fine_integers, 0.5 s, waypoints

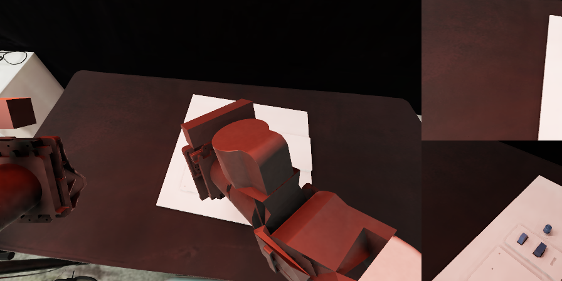R 393 37 153, 71 42 -57, 50 -86 -2, 48. L 335 254 213, 74 3 -67, 3 -100 -1, 23. Camera 225 38 528, 53 0 -85, 1 -100 1
39306,3743,15341,-24857,-6585,-13026,4773,33515,25363,21324,-28573,-363,-12637,2332

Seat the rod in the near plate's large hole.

33523,-1008,17066,-25549,-3964,-13953,4343,33526,25365,21295,-28503,-367,-12749,2345
